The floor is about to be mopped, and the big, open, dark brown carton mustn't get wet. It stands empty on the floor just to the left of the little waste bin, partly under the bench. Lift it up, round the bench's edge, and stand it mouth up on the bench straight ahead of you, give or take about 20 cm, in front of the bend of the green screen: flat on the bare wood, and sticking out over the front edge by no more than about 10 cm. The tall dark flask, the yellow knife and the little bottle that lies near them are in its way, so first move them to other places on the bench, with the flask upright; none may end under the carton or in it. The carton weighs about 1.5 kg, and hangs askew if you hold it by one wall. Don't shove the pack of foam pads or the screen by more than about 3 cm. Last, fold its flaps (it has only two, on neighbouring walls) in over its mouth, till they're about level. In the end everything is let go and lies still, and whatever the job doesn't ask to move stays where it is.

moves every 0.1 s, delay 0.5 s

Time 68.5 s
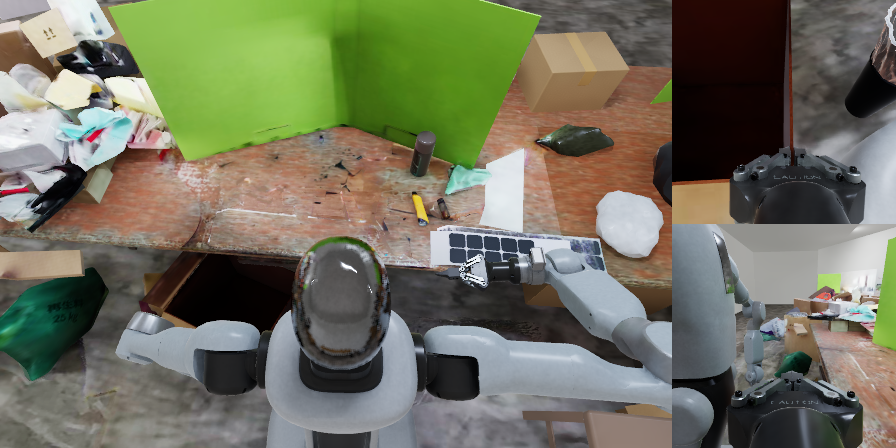C558 R557739355402521504504500600000e632670281 L417894342529587540587493451006e375741312

L481501474498506502495
L481501474498507501495
L478501473497507501496
L477500476498507502495
L477500476498507502495
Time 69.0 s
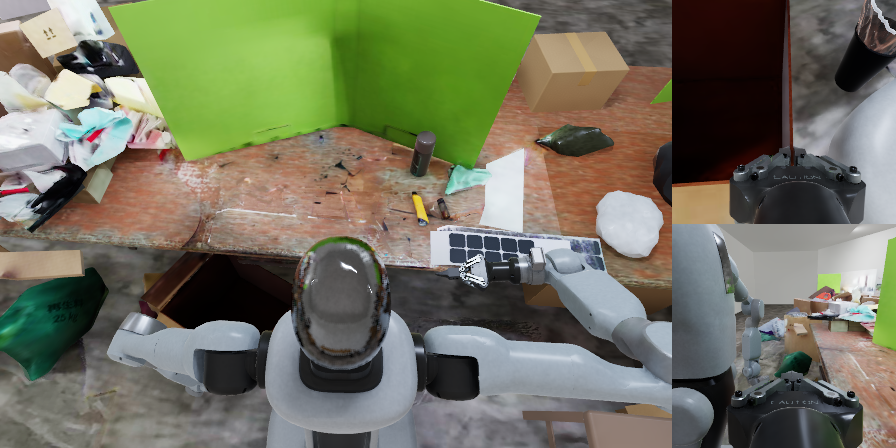C558 R557739355402521504504500600000e632670281 L408894331531590532581493442006e372738310

L477500475497507502495
L476501475497507502495
L476500475498507502495
L476500474498507502495
L475500474498506502495
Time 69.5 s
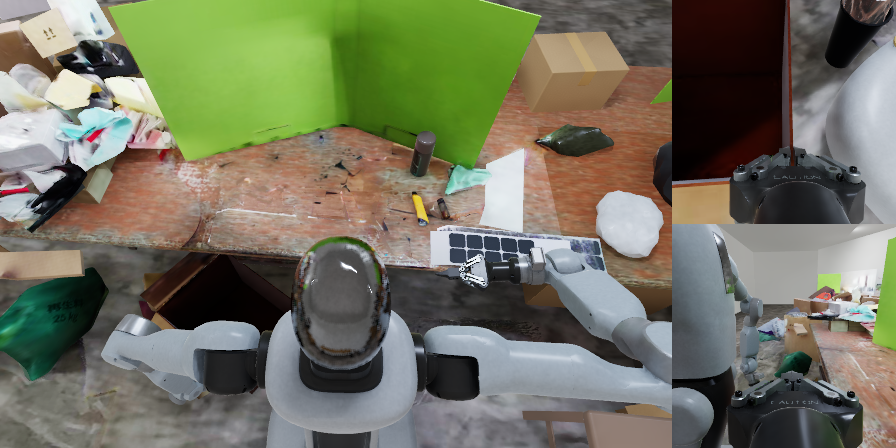C558 R557739355402521504504500600000e632670281 L399894320532591526574493433006e371736308

L474500475498506502495
L473500475498507502495
L473500475498507502495
L474501475498507502495e499501488
L475501476498507502496e499502488
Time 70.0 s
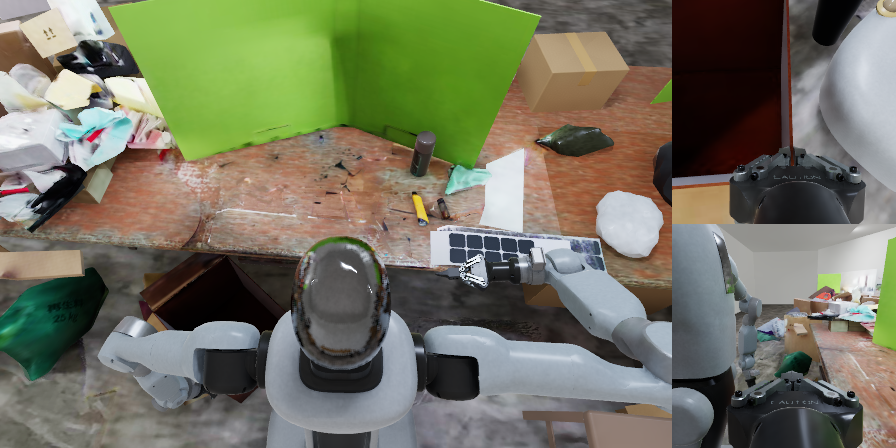C558 R557739355402521504504500600000e632670281 L388894310532592520566493426006e370736306

L479502478498505502495
L483505480499505502495
L489508479500504502496
L490508477499504502495
L489510475498504502495
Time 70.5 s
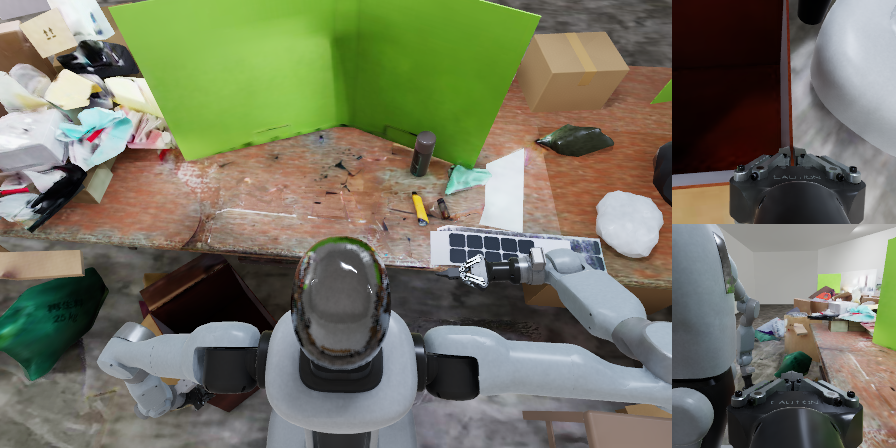C558 R557739355402521504504500600000e632670281 L377895300532594514558493419006e371737303

L487513469497505504495
L500500500500500500495
L500500500500500500495
L497502502
L498499504
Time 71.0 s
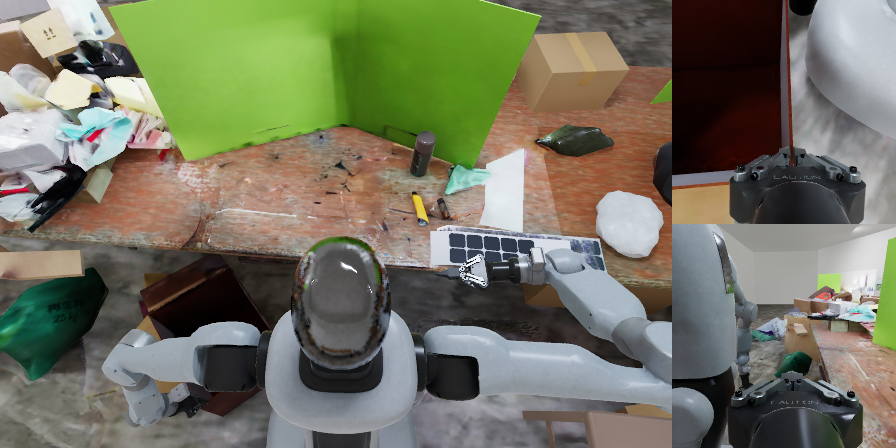C558 R557739355402521504504500600000e632670281 L374896296532594515554495416006e372740300

L497498505e499498501
L497499504
L497499504
L499503502
L500506500
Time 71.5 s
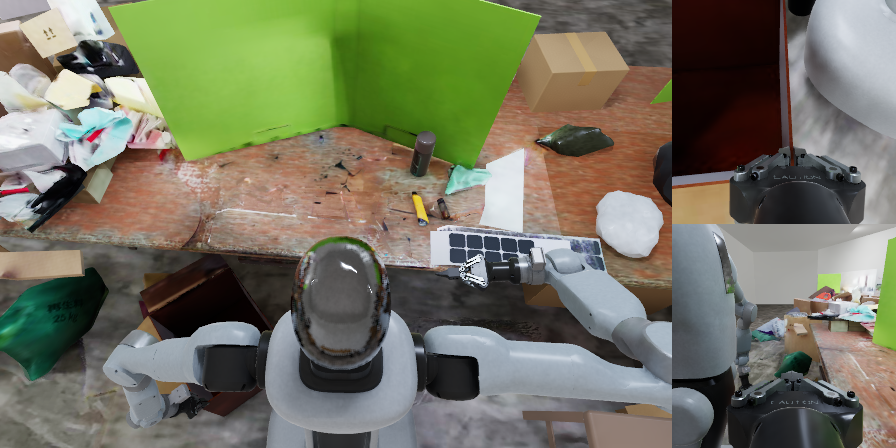C558 R557739355402521504504500600000e632670281 L374897296532593516554496416006e373741300

L501505500501500500540
L501503501500500500540
L500502501500500501533
L496501500500499501514
L498500500
L497501500
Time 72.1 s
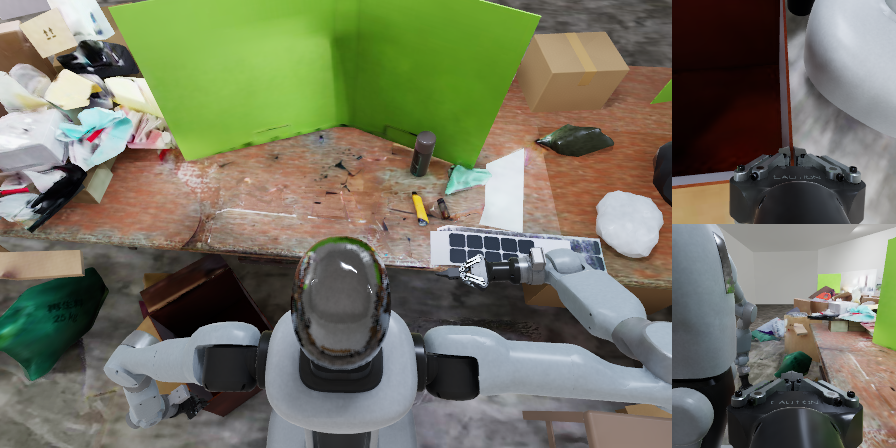C558 R557739355402521504504500600000e632670281 L375898296532593516553496415012e373741300

L498501500
L498501500
L492479496
L484457493501501501500
L485459503501505503500
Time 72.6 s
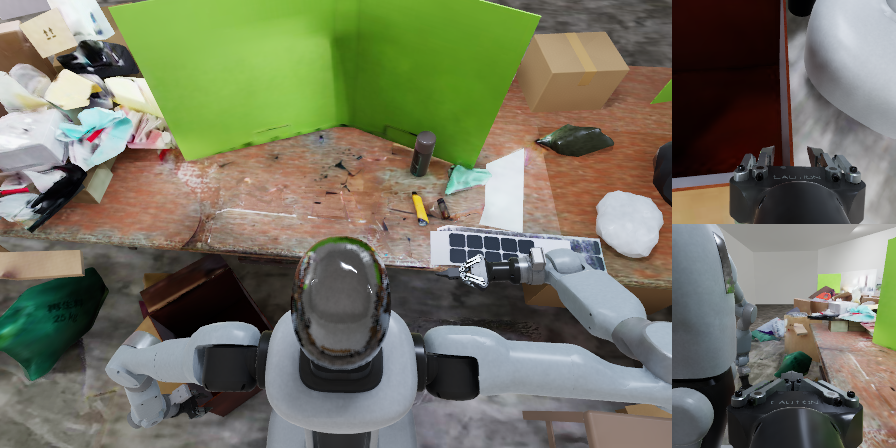C558 R557739355402521504504500600000e632670281 L375898296532593516554496416045e372740300

L501474514501509503500
L517490531502511503500e491478504
L515497531502513505500e495485503
L514499530503510503500
L513499531503510503500
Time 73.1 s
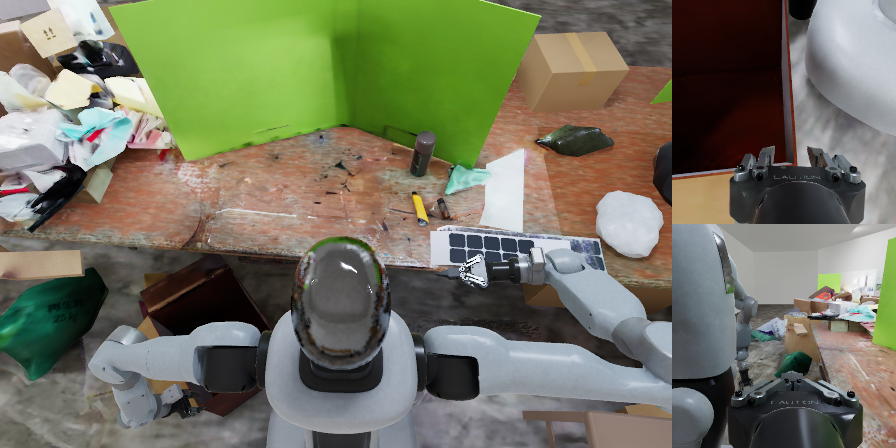C558 R557739355402521504504500600000e632670281 L368886295530594515550498413045e367731301

L510500529502513505500
L511500530502511504500
L513500528502511504500
L513500530502513505500
L514500529502511503500
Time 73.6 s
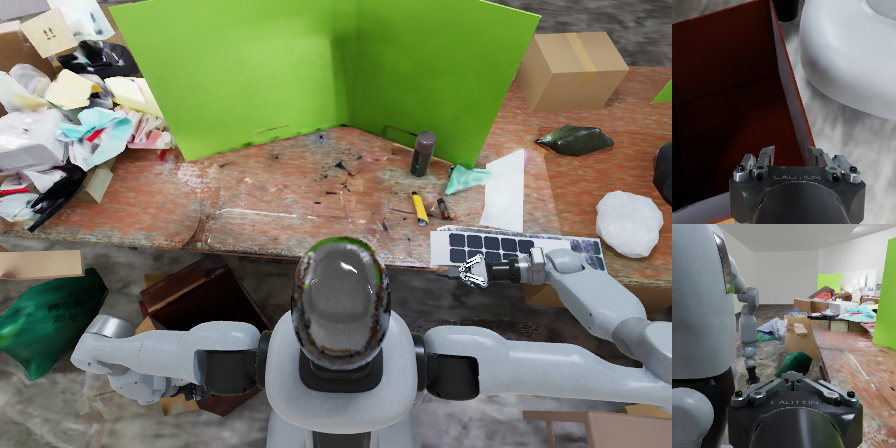C558 R557739355402521504504500600000e632670281 L376883310527596512530504405045e364722304

L513501528502511503500
L511501530502513505500
L513500530502511504500
L514500528502511504500
L512501529502513505500
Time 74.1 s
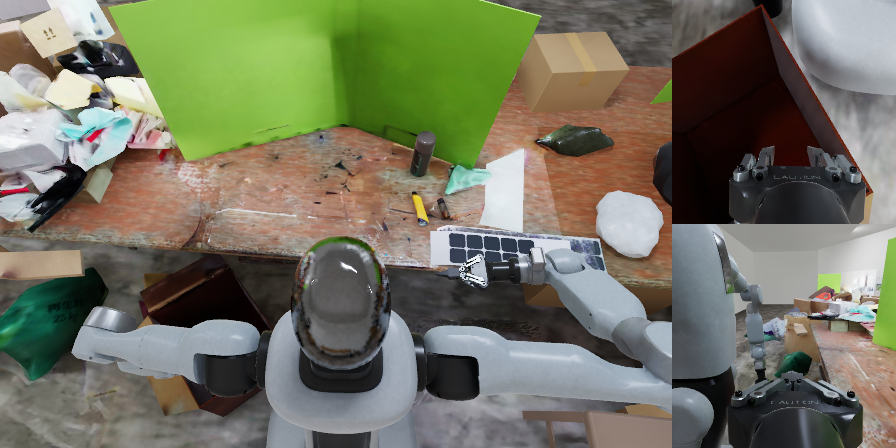C558 R557739355402521504504500600000e632670281 L382883326522597510508509401045e364720309

L512501529502511504500
L512501528502511504505
L511501529502513505505
L512500529502512504500
L512500529502512504500
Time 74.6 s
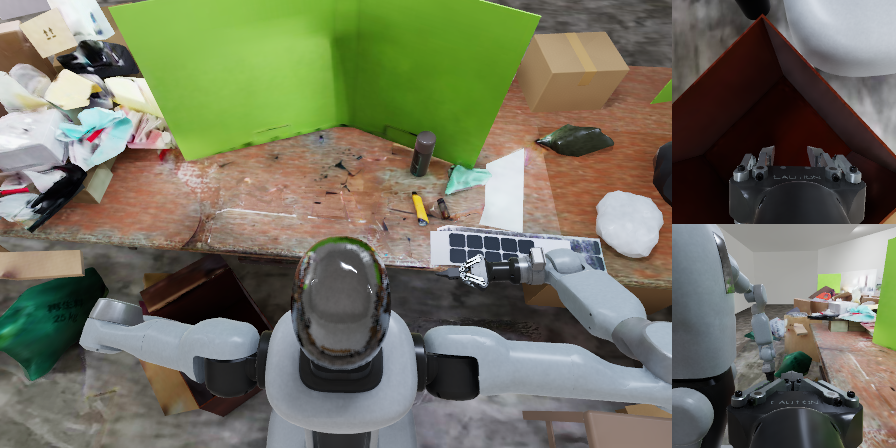C558 R557739355402521504504500600000e632670281 L387883340516598509484511402045e366721315

L510501530502513505500
L511501529502511504500
L510501529502511504500
L509501530502513505500
L510500530503511504500
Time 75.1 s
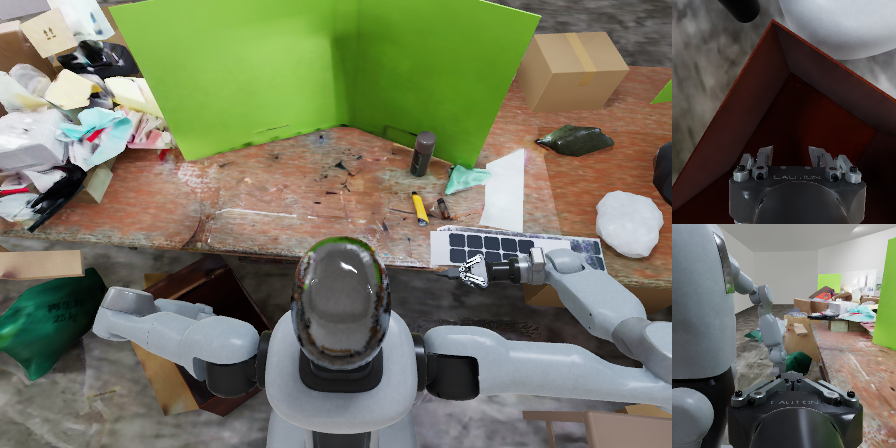C558 R557739355402521504504500600000e632670281 L393883354510599508462512408050e369723323

L510501529503511504500
L507502527502512505500
L510500529502511504500
L504500517501506503500
L502501511501505502500
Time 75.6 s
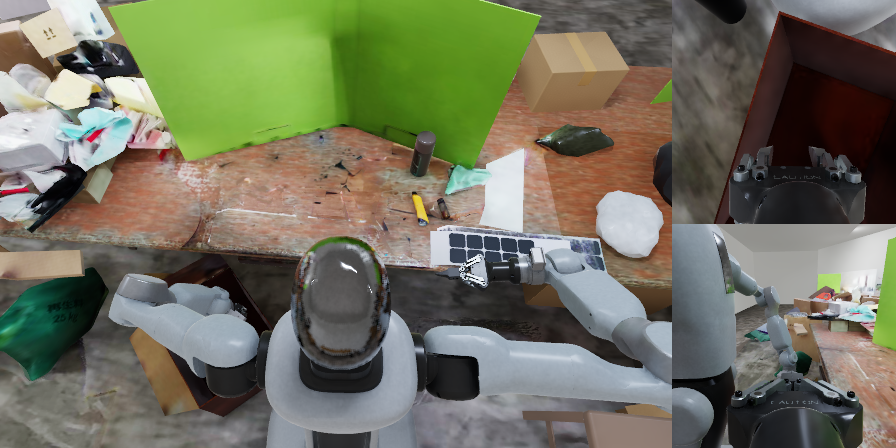C558 R557739355402521504504500600000e632670281 L400883371506599511442512419050e375725332

L502502512501506502500
L505501515501505502500
L503500513501504502500
L502501509501504502500
L501501508501503502500
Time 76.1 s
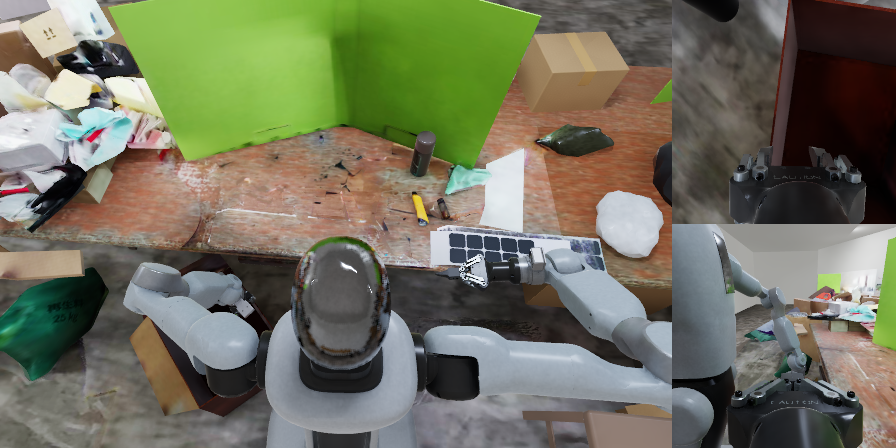C558 R557739355402521504504500600000e632670281 L403883380501599512429509430050e380727339

L502501507500503501500
L501500508501503501500
L501500509
L501501505500501501500
L500501503
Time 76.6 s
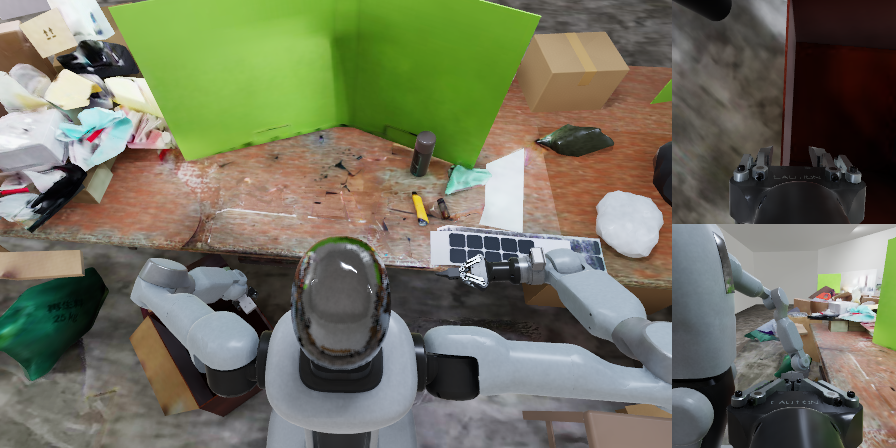C558 R557739355402521504504500600000e632670281 L405883386499599513424508436050e383728342

hold
hold
hold
hold
hold
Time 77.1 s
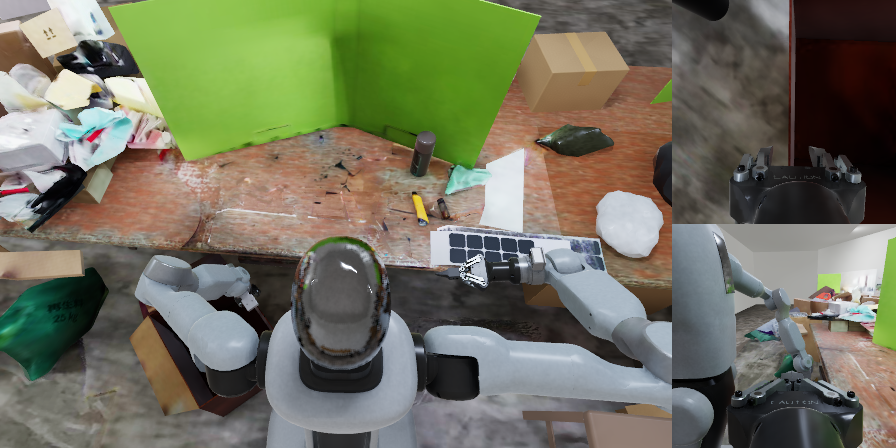C558 R557739355402521504504500600000e632670281 L406883389498599514422507438050e385729344

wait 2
L499515502501500501500
L498530504
L497533504501500502500
L493531508502499503500
L494532509
L495531506
L492531508502499503500
L490532509502499503500
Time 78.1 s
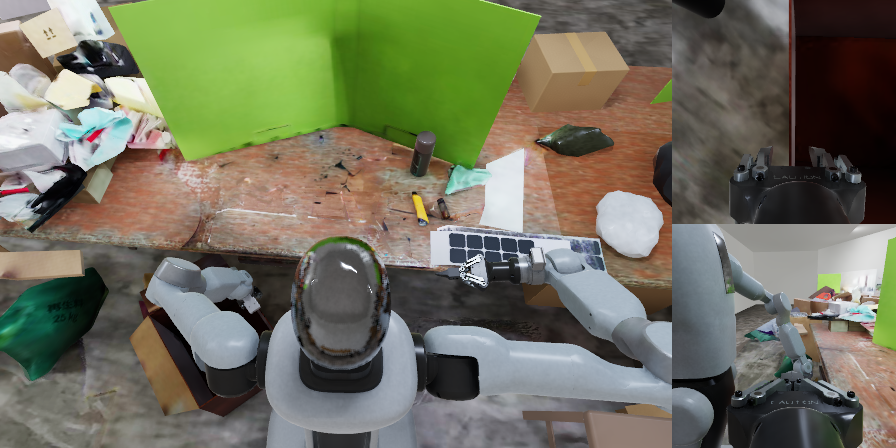C558 R557739355402521504504500600000e632670281 L406893389497599514421507439050e391736344

L494531507501499502500
L490515508502499503460
L489501508502499503460
L492497505501499501461
L498499502500500500480
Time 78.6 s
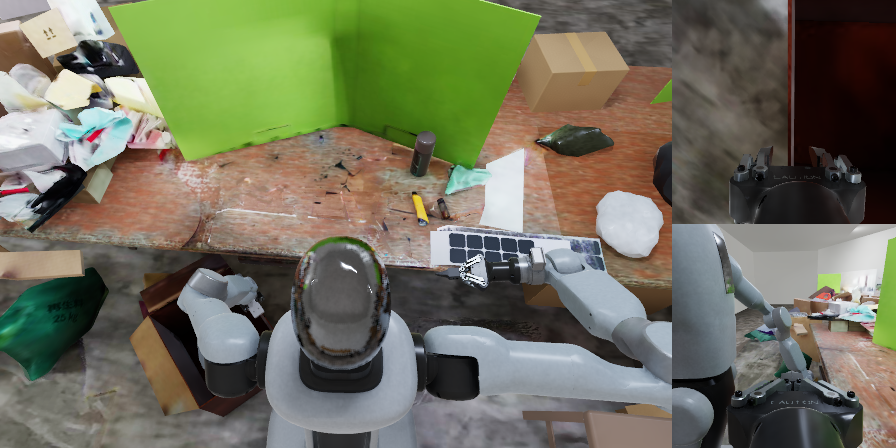C558 R557739355402521504504500600000e632670281 L406910391496599516421506439050e405751343

L497499501500500500494
L497499501500500500494
L497499501500500500494
L489484491502499498494
L481469482504499496494
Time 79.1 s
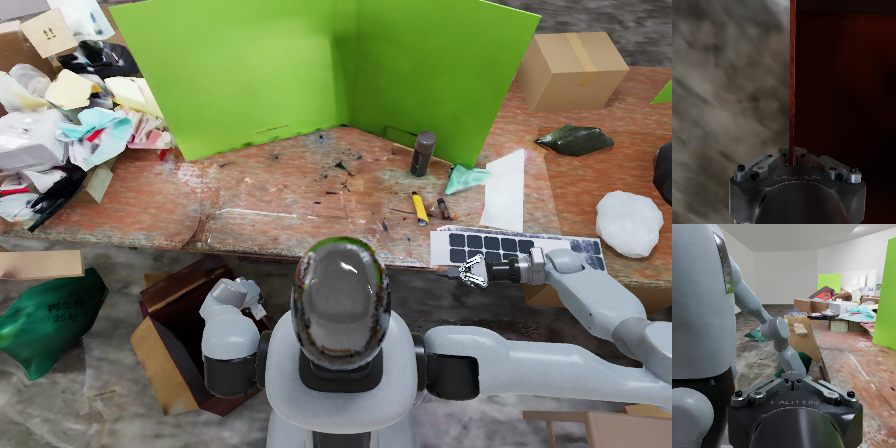C558 R557739355402521504504500600000e632670281 L405914393493598517421505438007e414758340

L477461475503499495495
L482463473503500495500
L486463474503501494500
L484461476503500494500
L482458482504500494495
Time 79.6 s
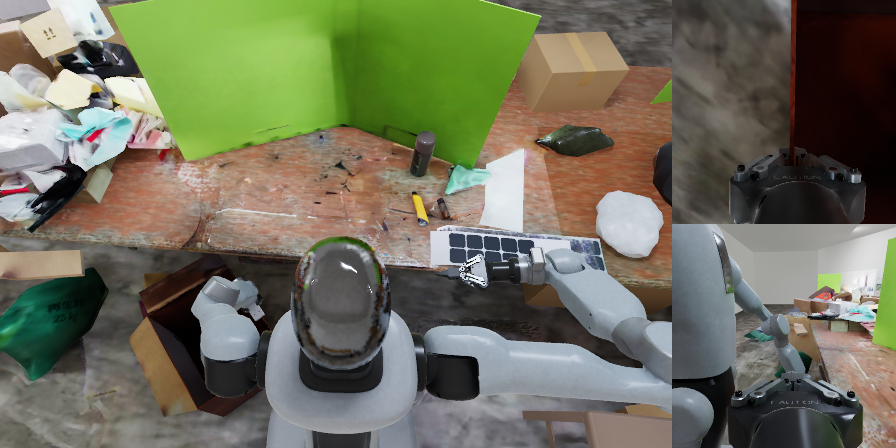C558 R557739355402521504504500600000e632670281 L400908390495598520422509438005e404751340

L482457486505501494494
L482456488505500495492
L480456487504499496490
L480456487502497498488e476460474
L482456486501495499485e479461471
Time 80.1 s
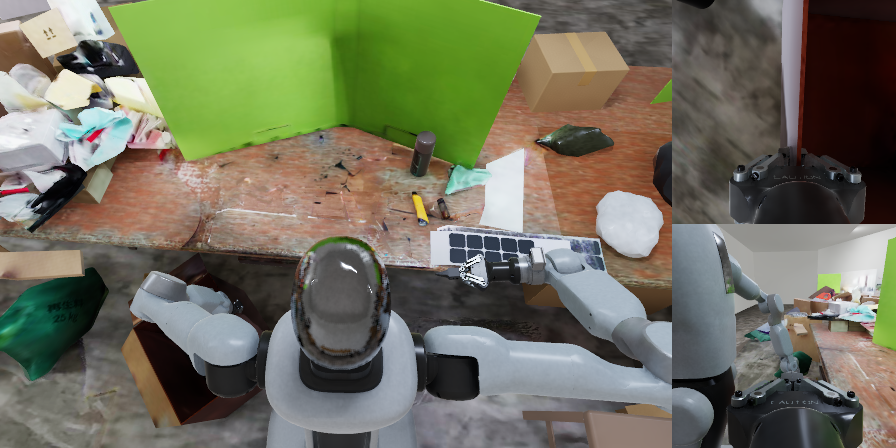C558 R557739355402521504504500600000e632670281 L390889377505596526423521439010e378730333

L484456486501494499483
L484456484501493500483
L492473493501496500483
L500489502
L504496506502500499484
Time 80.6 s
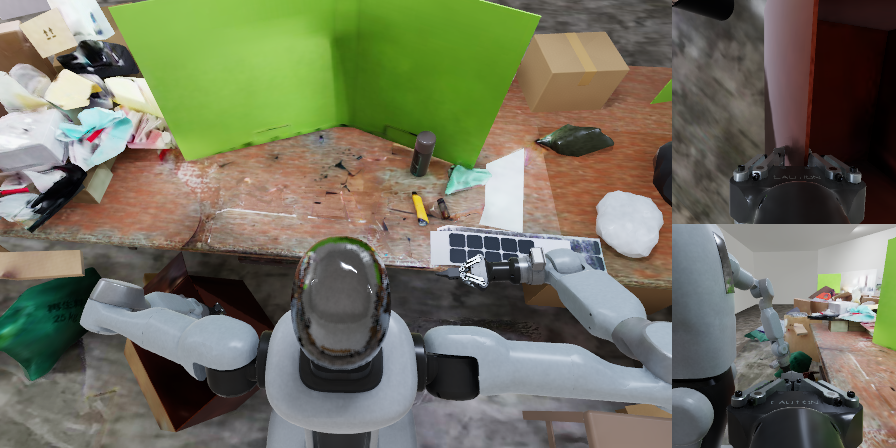C558 R557739355402521504504500600000e632670281 L381867369510595531426528439018e365712320

L501496508502500500486
L498496508502500501486
L497497506501500501486
L497497506
L498497506
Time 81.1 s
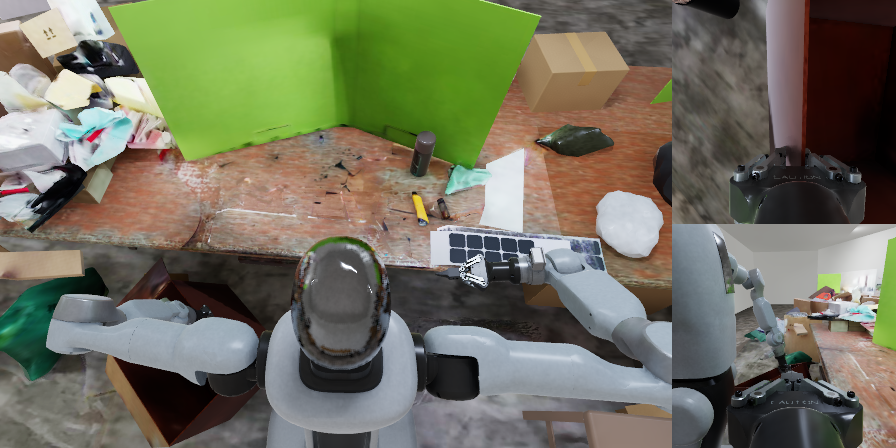C558 R557739355402521504504500600000e632670281 L378857363509595531430528434015e360702309

L498497506
L498497506
L498497506
L498497506
L498497505
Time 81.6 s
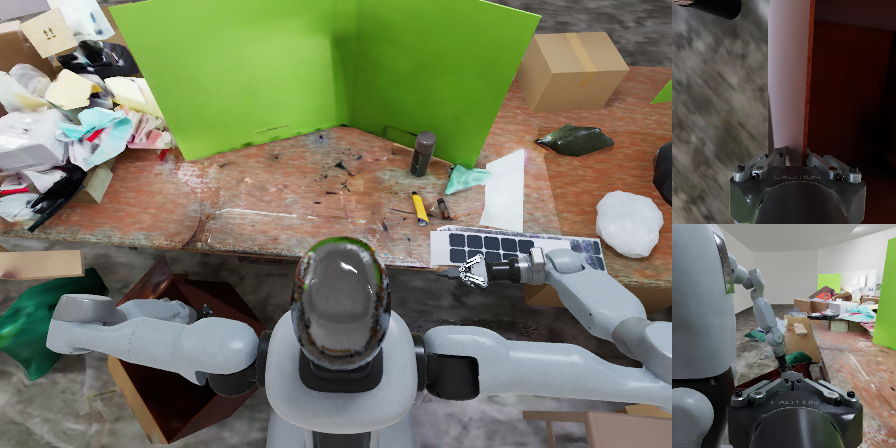C558 R557739355402521504504500600000e632670281 L378857364509595531430529435016e360702309

L498498504
L498499502
hold
hold
hold
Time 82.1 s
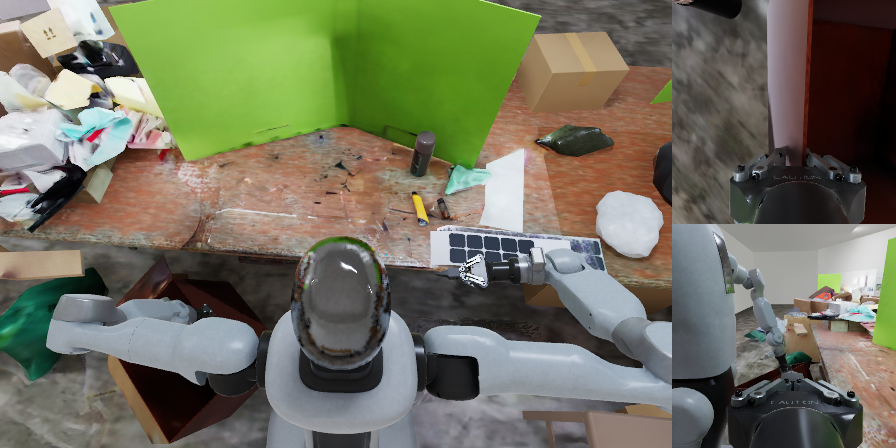C558 R557739355402521504504500600000e632670281 L378856365509594532430529435016e360701309

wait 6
L499492497500497500490
L497483493500494500490
L496476490500491500490
L498473488500490499490
L498461485500488499490
L498451484500486499490
L498446485501485499490
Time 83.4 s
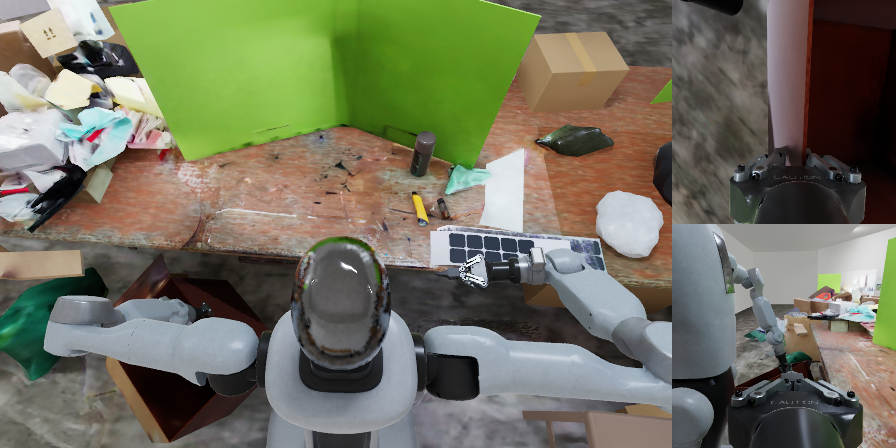C558 R557739355402521504504500600000e632670281 L376853364507594533433529432016e359699303

L501446486501487498490
L502444490501488498490
L501442494501489499490
L498441498502491499490
L496441499502492499490
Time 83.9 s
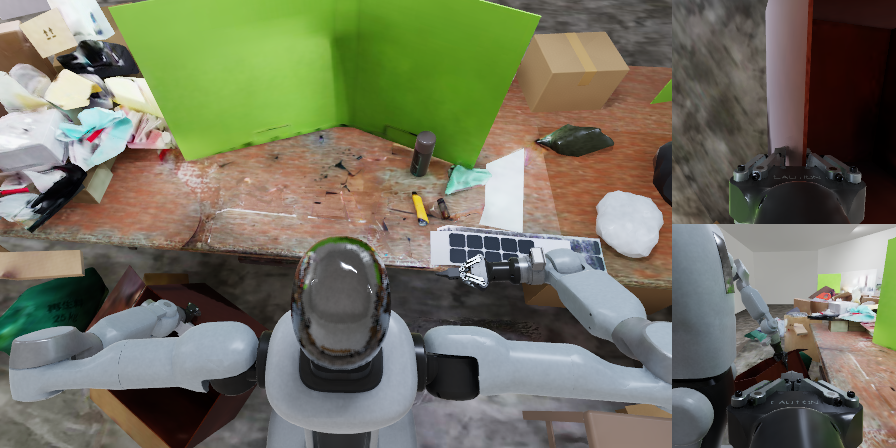C558 R557739355402521504504500600000e632670281 L371832356498595533450527418016e359689280

L495441502501492500490e518486469
L494441503501493500490e516487475
L495440504501494500490
L495441505501494500490
L496441508501495501490
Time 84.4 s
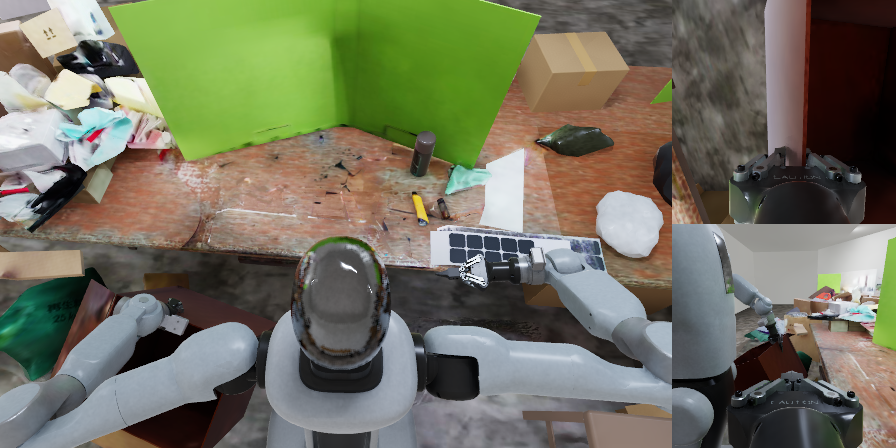C558 R557739355402521504504500600000e632670281 L368803351493594532469528409016e367680254

L497440510501496501490
L499440512501496501490
L499441514502496501490e499493504
L501443519502497501490e494489512
L502444522501498501490
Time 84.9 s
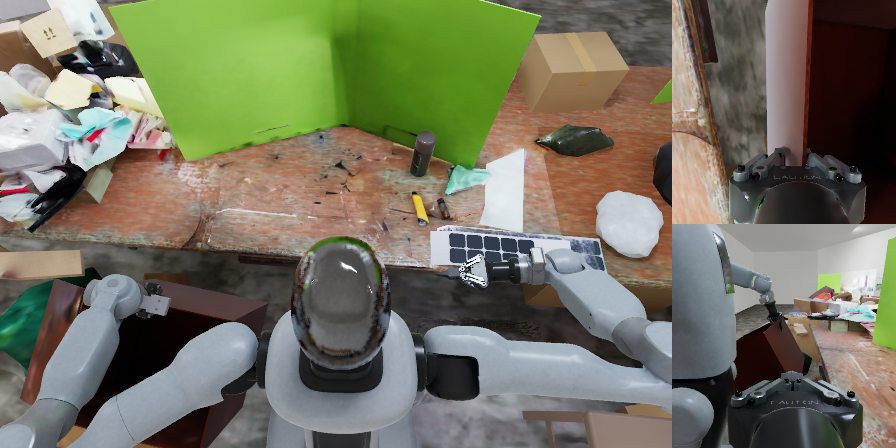C558 R557739355402521504504500600000e632670281 L364773351489595530482528406016e375677243

L505446527500498500490
L507448531e484487534
L510452538e484483540
L511455539502499501490
L514460544
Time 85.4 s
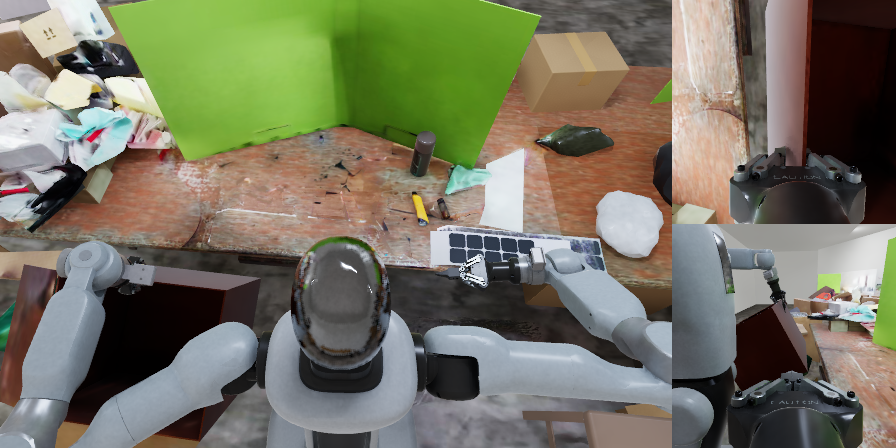C558 R557739355402521504504500600000e632670281 L364744357486594530489528405016e373675246

L516463547
L515470540e502465539
L513475533e508464529
L511478529500501500490
L507484520
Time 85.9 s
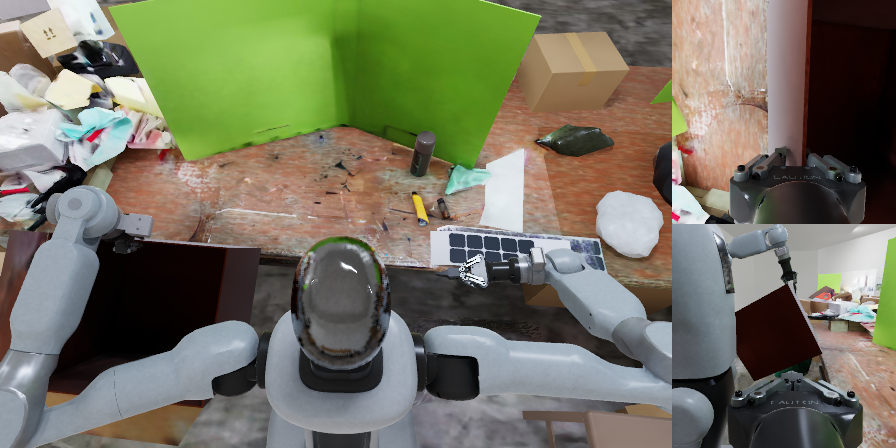C558 R557739355402521504504500600000e632670281 L370722375485594529492528404016e366670265

L508484522e519462512
L512484526e527451516
L513480530
L508486522
L511487521501501500490e522472515
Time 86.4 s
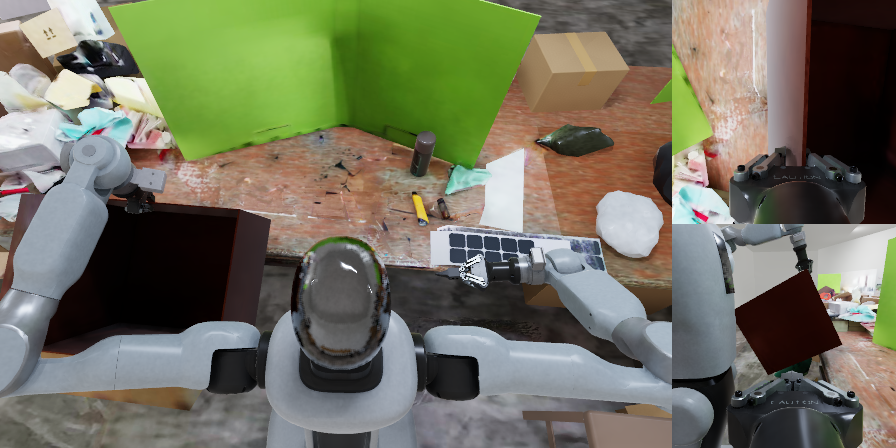C558 R557739355402521504504500600000e632670281 L377711391486594530491528405016e368654283

L515487524e529466519
L517483529
L509487521
L513488521501501500490
L518488524e526479521
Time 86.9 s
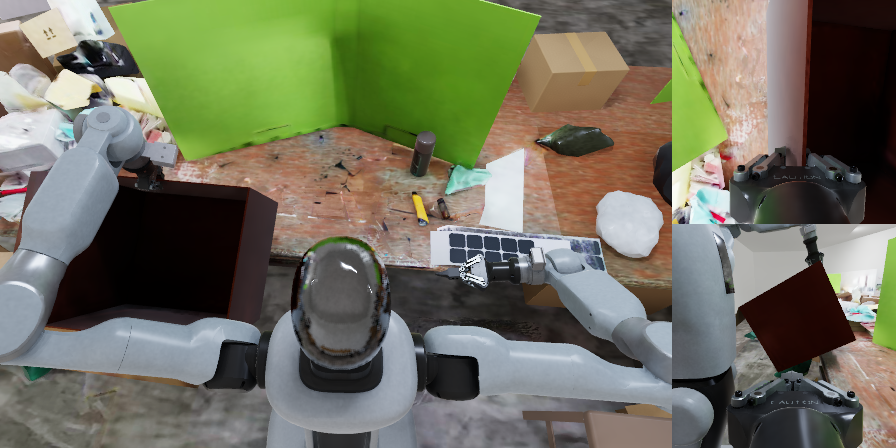C558 R557739355402521504504500600000e632670281 L384705403487595529490528405016e377639292

L524486528e532477523
L513487520
L513491519
L521491521501500500490
L528488525e529487521
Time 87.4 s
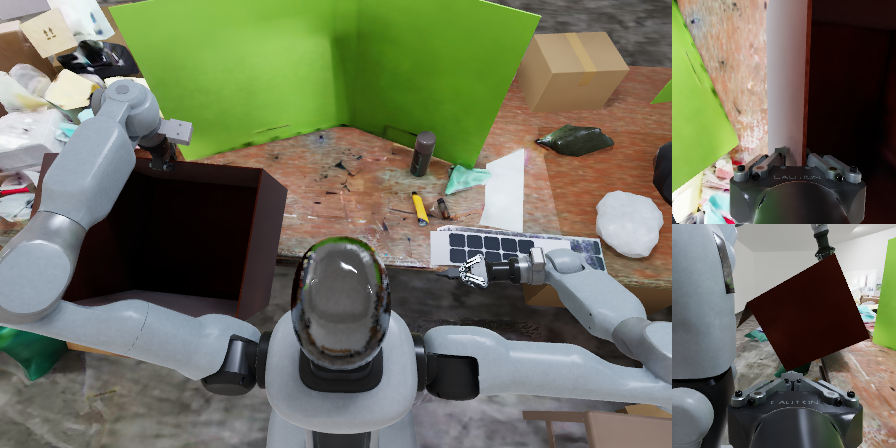C558 R557739355402521504504500600000e632670281 L393700414487595529489527404016e387629302

L518488519e524488513
L516491516
L521493517
L531492520
L521491515
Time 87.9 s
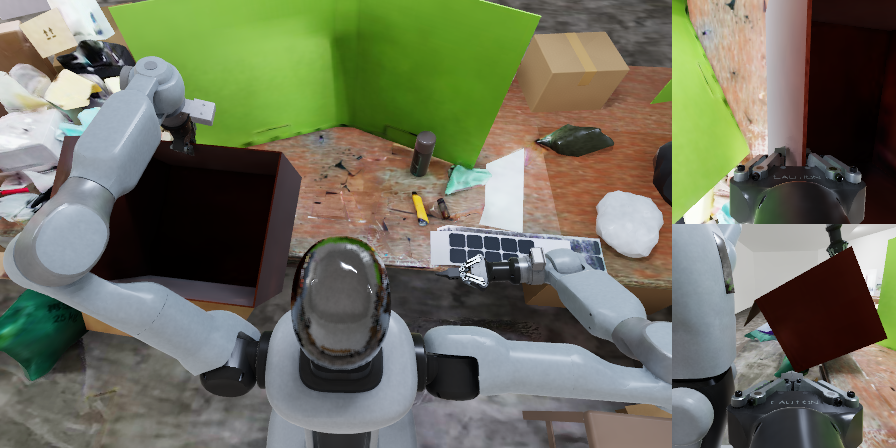C558 R557739355402521504504500600000e632670281 L404696424487595530488528405016e398622313

L519492513e522493509
L525494512e527492511
L533493514
L520493511
L520494508
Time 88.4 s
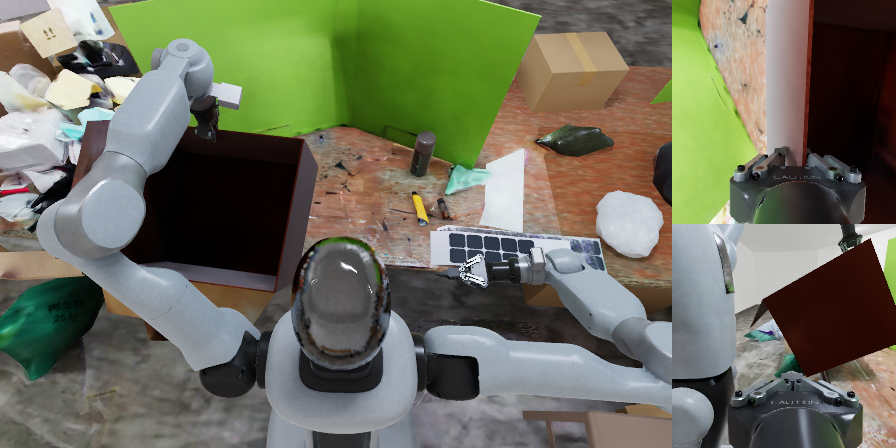C558 R557739355402521504504500600000e632670281 L416694432486594530487529405017e409619321

L527495507
L536495508
L524494507
L521495504
L526496501501498500490
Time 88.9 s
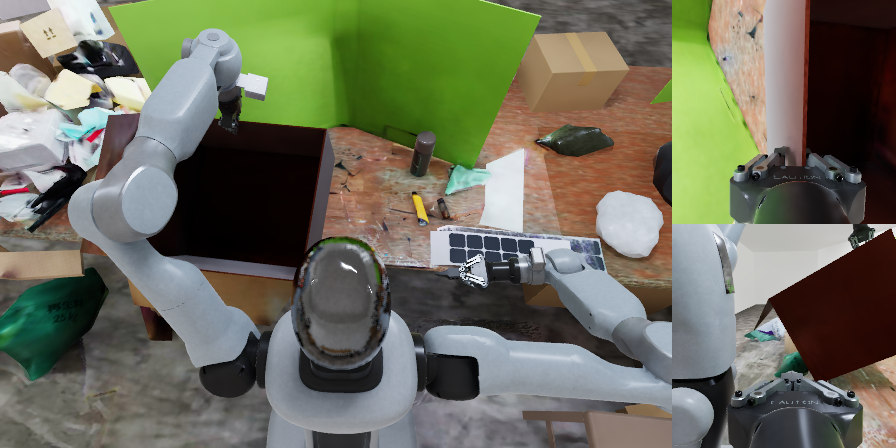C558 R557739355402521504504500600000e632670281 L428693436486594530489528405017e419617326

L536497500
L524496501
L521498501e503503506
L525500501e505503507
L526500500
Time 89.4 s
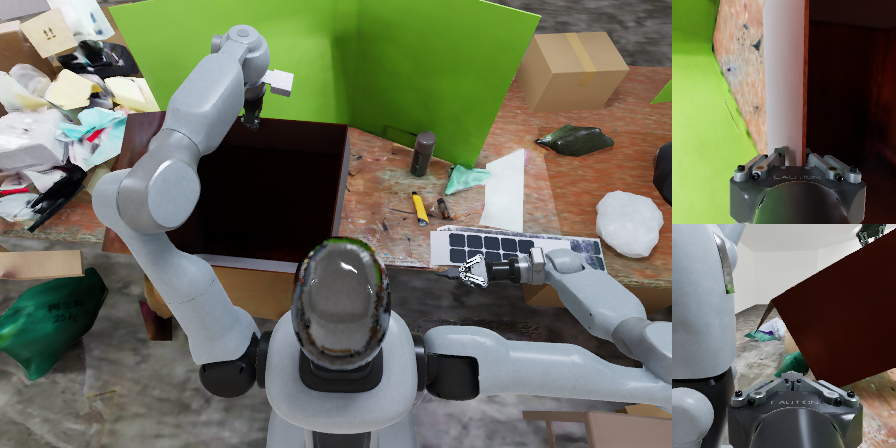C558 R557739355402521504504500600000e632670281 L444693438485594530489528405017e427616330

L521504500
L516508501
L513513502
L510514502e497506510
L504512510e496509514
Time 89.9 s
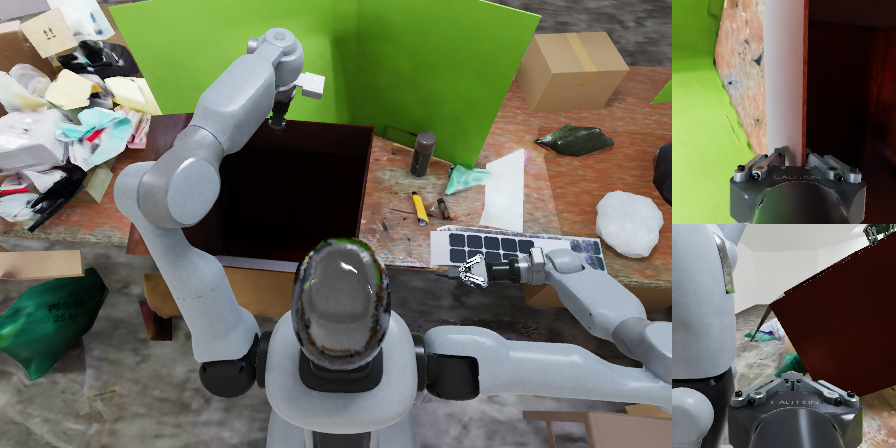C558 R557739355402521504504500600000e632670281 L459694437485594530488528405017e432616333

L502509516
L501506525
L502505532
L501507536
L499508537502499499486
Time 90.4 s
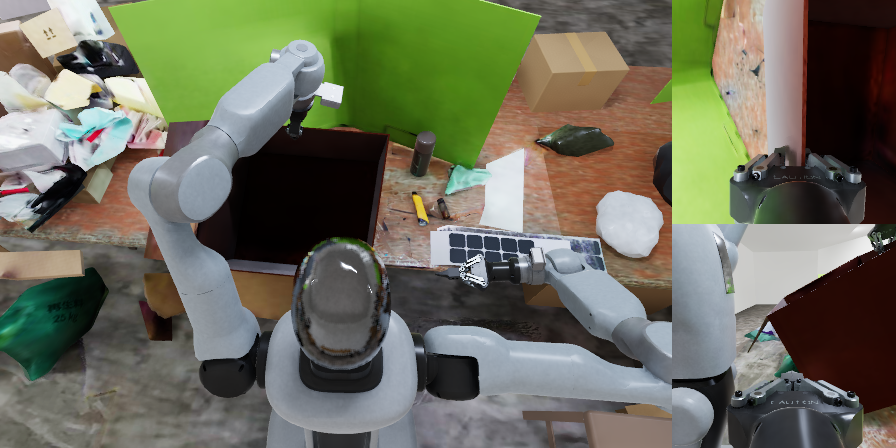C558 R557739355402521504504500600000e632670281 L466701438485594529488528405017e436619337

L498506534502499499488e503521525
L499508534502499500490e503523525
L500510535503500499492
L501511536503500499494
L499505525
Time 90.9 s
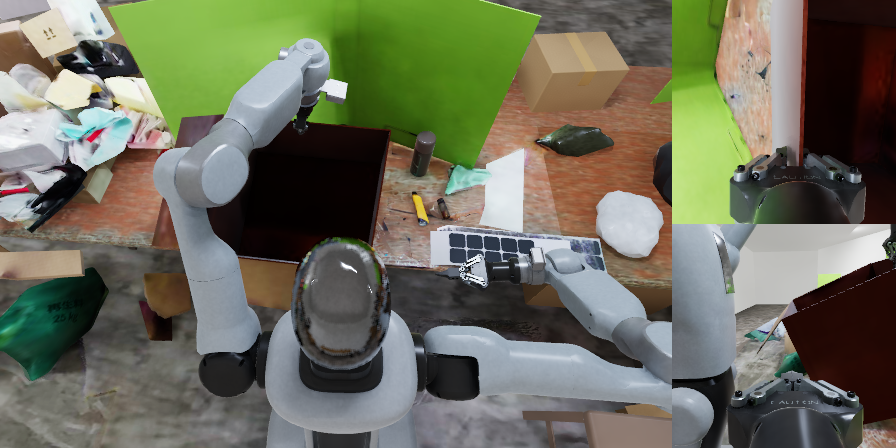C558 R557739355402521504504500600000e632670281 L468708451486594529488528405011e440626348

L499508528504501500500
L500512533505502500500
L500515537505502500495e503529521
L498509527504501500492e499524516
L498507523504500499489
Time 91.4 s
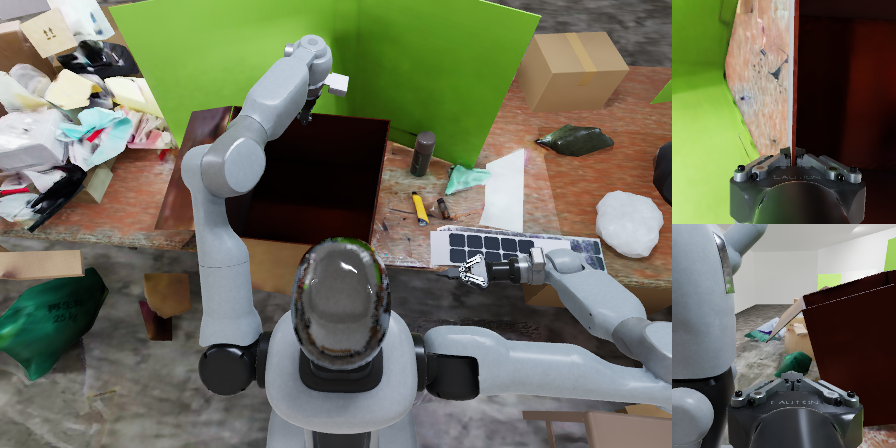C558 R557739355402521504504500600000e632670281 L469715465486594530488528405005e443638360

L498507522504501499487
L498508522504501499486
L497505518503500500484
L497503516503500500483
L497502514503501500482e496511505
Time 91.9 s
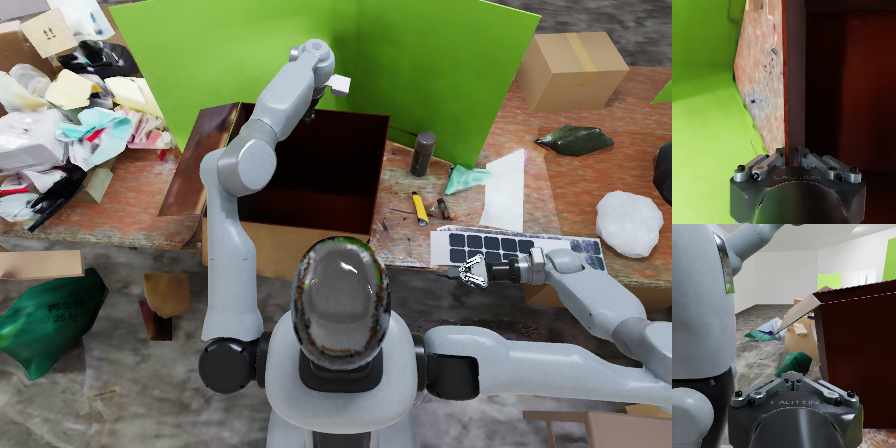C558 R557739355402521504504500600000e632670281 L470723476486593534486532406015e446648367

L496501513503501500481e495510505
L495501512
L495501512
L495501512503500500490
L495500510503500500490
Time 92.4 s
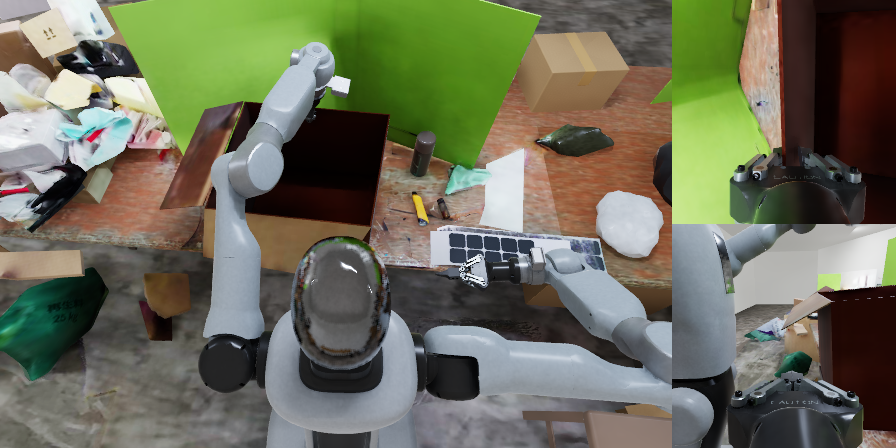C558 R557739355402521504504500600000e632670281 L471727482487593536484534407021e448655370

L495498509
L495497507
L495497507
L495497507
L495497507
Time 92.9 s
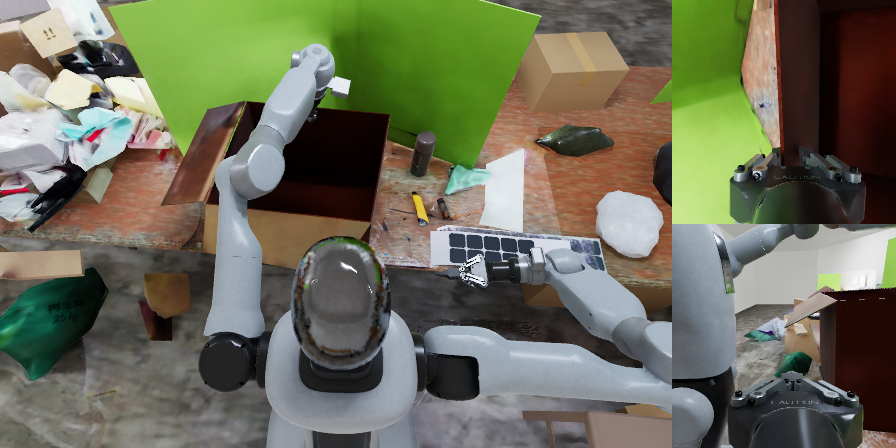C558 R557739355402521504504500600000e632670281 L472729484488592536483534408023e448658372

L495497507
L495497507
L495496506
L495496505
L496496503
L498497502
L499498501
L499498501
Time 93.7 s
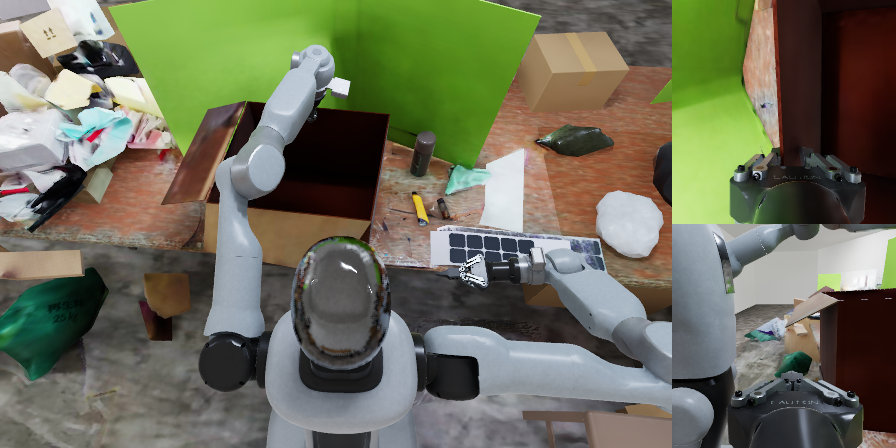C558 R557739355402521504504500600000e632670281 L472730485488592537483535408023e448659372

L499498501
L499498500
hold
hold
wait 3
L500503503
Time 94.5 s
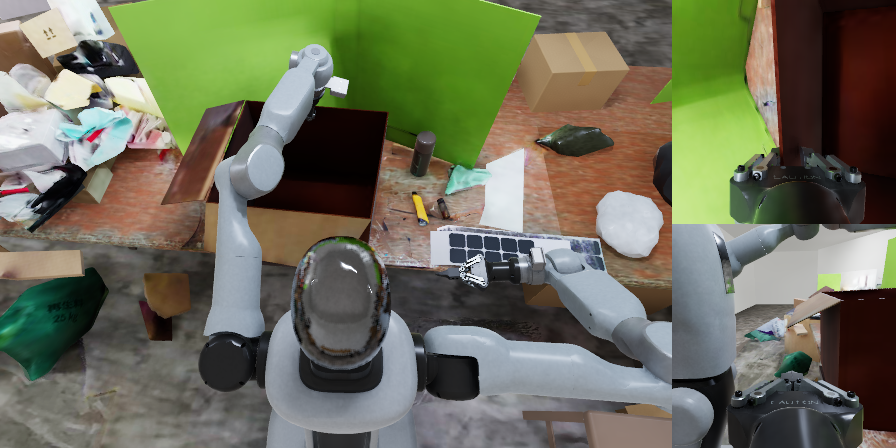C558 R557739355402521504504500600000e632670281 L471729486488592538484536408024e448659372

L500507506
L501510507
L502511506
L502508503499500500526
L502505500499500499525
L503505496498500499522e500498499
L504512491497500499507e501499500
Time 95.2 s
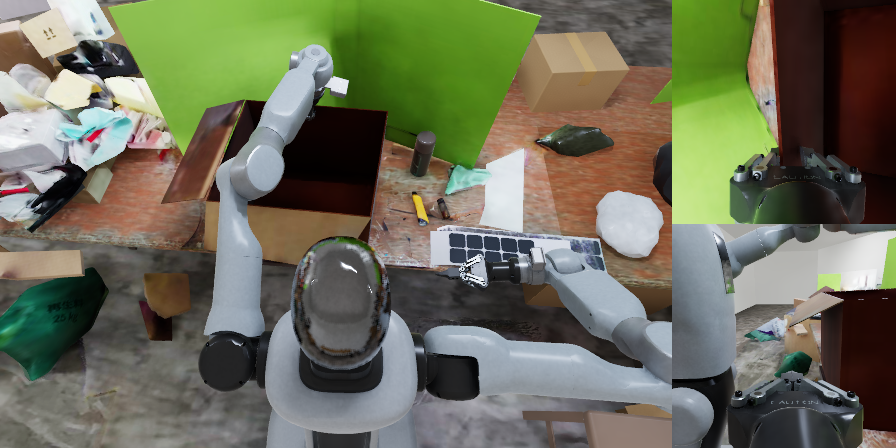C558 R557739355402521504504500600000e632670281 L470730488488591539483537409026e448662373

L505513491496500500500
L504512491496500500500
L506514491496501499500
L506514491496501499500
L504494484496501499500
